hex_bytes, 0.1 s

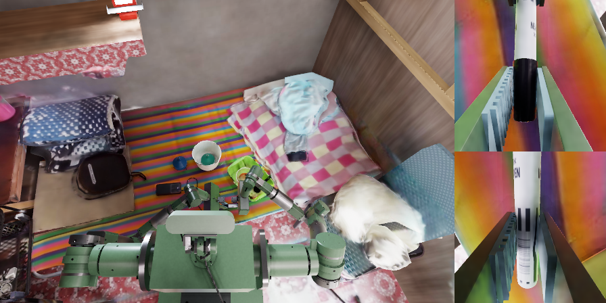R 99 1318 456, -7 100 0, -1 0 100, 15. L 18 1322 455, 57 82 1, 2 0 -100, 17. Camera 1359, 2 86 51, 100 -2 0

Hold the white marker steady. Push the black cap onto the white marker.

8027FD82F800800800FFF7D27F580D800800800FFF
